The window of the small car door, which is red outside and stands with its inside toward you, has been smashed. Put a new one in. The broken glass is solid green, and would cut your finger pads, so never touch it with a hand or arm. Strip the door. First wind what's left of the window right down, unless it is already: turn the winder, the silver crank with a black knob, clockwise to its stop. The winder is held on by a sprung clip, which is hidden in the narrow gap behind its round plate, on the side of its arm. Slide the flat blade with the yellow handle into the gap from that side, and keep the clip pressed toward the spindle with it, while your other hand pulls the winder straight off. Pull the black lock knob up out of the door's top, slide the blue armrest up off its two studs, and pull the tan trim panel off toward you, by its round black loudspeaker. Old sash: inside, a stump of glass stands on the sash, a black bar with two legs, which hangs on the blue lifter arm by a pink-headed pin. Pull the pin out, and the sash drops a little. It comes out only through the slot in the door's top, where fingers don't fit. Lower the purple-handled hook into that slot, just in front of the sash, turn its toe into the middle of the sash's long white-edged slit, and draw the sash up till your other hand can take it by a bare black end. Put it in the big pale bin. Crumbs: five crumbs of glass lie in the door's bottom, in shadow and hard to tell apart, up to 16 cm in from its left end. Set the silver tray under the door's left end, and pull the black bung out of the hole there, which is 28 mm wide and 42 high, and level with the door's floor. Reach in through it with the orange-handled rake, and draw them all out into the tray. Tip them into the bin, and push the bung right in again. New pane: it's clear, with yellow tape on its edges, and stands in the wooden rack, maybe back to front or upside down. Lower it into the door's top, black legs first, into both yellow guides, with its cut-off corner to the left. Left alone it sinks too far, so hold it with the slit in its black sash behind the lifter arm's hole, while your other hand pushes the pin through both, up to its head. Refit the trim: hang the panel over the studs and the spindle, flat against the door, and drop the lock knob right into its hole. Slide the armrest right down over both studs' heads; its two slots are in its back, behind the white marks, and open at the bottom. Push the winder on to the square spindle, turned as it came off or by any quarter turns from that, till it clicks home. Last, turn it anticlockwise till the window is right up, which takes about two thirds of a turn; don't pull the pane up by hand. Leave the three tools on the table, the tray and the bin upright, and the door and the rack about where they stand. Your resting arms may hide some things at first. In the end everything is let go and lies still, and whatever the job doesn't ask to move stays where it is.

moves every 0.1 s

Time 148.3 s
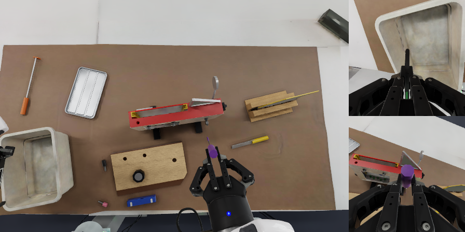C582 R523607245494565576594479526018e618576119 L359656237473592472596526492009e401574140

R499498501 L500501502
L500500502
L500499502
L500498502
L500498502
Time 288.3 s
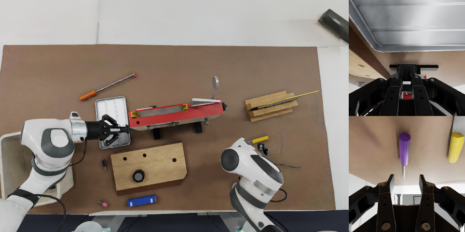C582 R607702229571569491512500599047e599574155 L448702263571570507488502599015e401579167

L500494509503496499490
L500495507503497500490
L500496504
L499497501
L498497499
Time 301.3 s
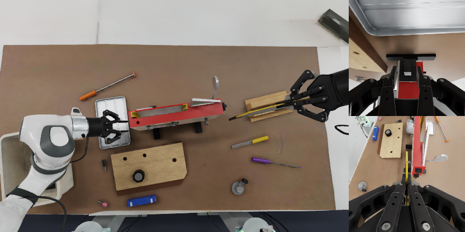C582 R570615274438577486478501598004e605577166 L453695265572569507489501599037e402579165

R437486481502502498495 L477463437500548501500
R438486482502502498495 L478465433501554501500
R438485482502502497495 L478467432501557501500
R438485482502502497495 L477469432501558501500
R437484483503502497495 L477469433501559500500
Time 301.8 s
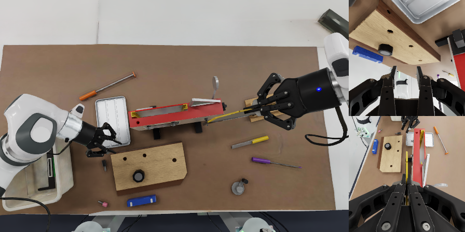C582 R545608269438577486480502598004e602576162 L447682243562570463550501587037e401578162

R438483485503502497495 L477469433501560500500
R438481486503502497495 L478469433500560501500
R438481487503502497495 L477469434500560501500
R438482490504502497495 L475467433500560502500
R437483494504502497495 L472466433500560502500
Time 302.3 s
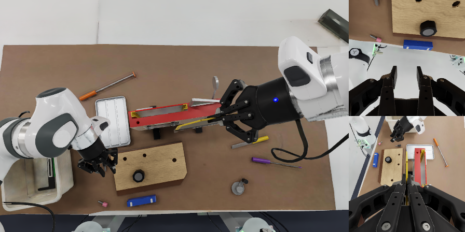C582 R519599262437577487482502598004e597576161 L443671218517570430597499523037e405577159

R434488501504502496495 L470465433500560502500
R432493507503502496495 L469464433501559502500
R431501516503502496495 L468468434501559503500
R430508524504502497495 L466473435501559503500
R436513529504502497495 L467503448501559504500
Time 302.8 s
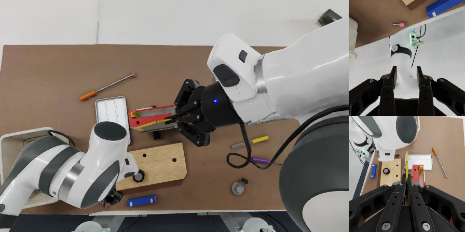C582 R495597262438577487483502599004e589579168 L440660197466571438587498450037e411575143

R441515531504502497495 L468530462501558504500
R457514530504501497495 L469554475501558504500
R471513529505501498495 L470566483500559505500
R487512526505501498495 L470568487500559505500
R498512523504501498495 L471566489500559505500
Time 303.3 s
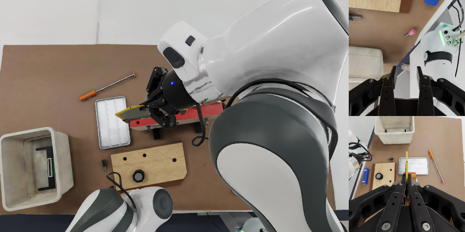C582 R482603271439578488483502599004e580587179 L438681188434572478531500405037e410575127

R505511522504501498495 L471560492501558505500
R508511522504501499495 L471555495502557505500
R506508516504500499495 L472543498503548505500
R502505510505499499495 L473532501503540505500
R498501506505499499495 L476515506503526504500
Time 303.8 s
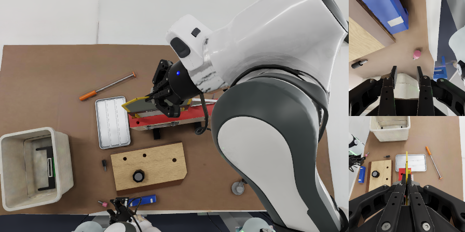C582 R485607276439578489485503599004e580589182 L436703183433571519472500404037e406576118

R497499504505499499495 L479502510503516504500
R497499503505499499495 L481494512503509504500
R497500503504499499495 L483492512503506504500
R497501503504499499495 L484493511502505504500
R497501502503499499495 L484493510502504504500
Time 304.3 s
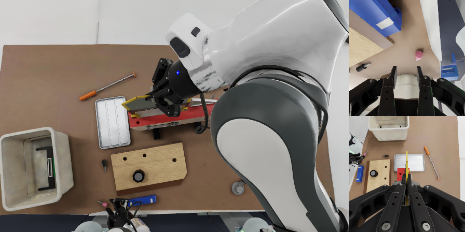C582 R485606277439579490485500599004e580589182 L434704184434570526464500407037e404577115

R497501501 L485494508502503503500
R498501500 L489495506502502502500
L493496504
L497498502
hold
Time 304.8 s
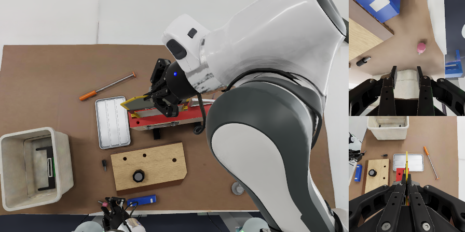C582 R484606277440579491484499599004e580589182 L430702186433568529462501408037e402578111

L502501500
L502502499
L502502499
L502502499
L502502499
L502502499
L502502499
L502502499
L502502499
R500502500 L497507493498499499500
R500505500 L493511487
R500507500 L489515482498498498500
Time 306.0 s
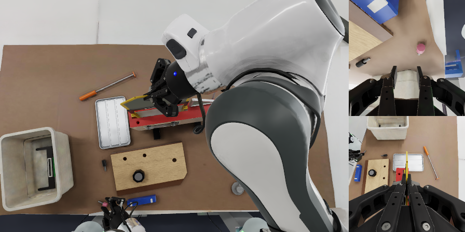C582 R484607277440579491484499599004e580589182 L430703185433568529461501408037e402578112

R500509499 L487518478498498497500
R500511498 L489520480498498497500
R500511497 L491519484500497497500
R500509496 L494518488500497497500
R500506495 L497519489501496498500
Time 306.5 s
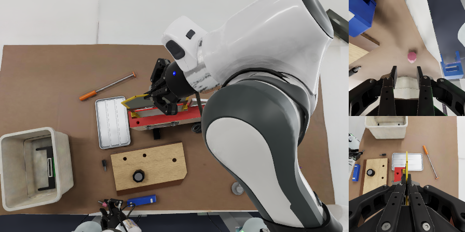C582 R484610278440579492484499599004e579590182 L427709182434570528460499408037e402577112

R500503494 L498517490501496498500
R500502494 L498516492501497499500
R500502494 L498514494501497499500
R501502494 L498512497502497500500
R502503494 L497508498502498500500
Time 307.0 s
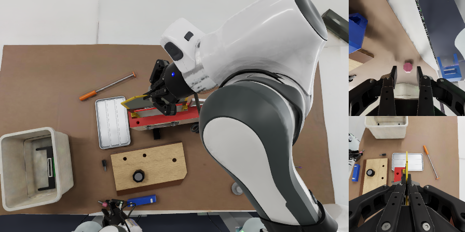C582 R483611278440579491484499599004e579589182 L427713179435571526461498408037e404576116

R502503494 L497505499502498500500
R502504495 L498503499503498500500
R502505496 L498501500503498500500
R502506497 L498501501503498500500
R502506498 L498501501503498500500
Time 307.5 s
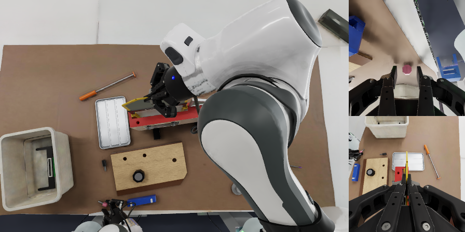C582 R483613277440579491484499599004e580588180 L427714179434571525462498407037e405576117

R502506498 L498501500503499500462
R501505498 L499501500502499500462
R501503498 L499501500501500500463e498499505
R501501498 L499501500500500500480e498499505
L499501499499500500484
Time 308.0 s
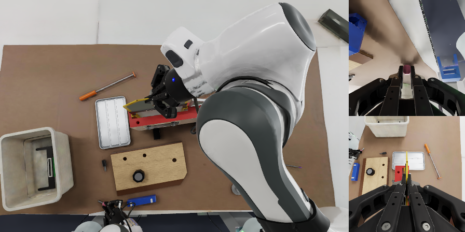C582 R483615277440579491484499599004e580588180 L426714180434570527463500407015e406576117

R501499499 L500501498499500499484
R501498499 L500501498499500499484
R501498499 L500501498
R501498499 L500501498
R500498499 L500501498
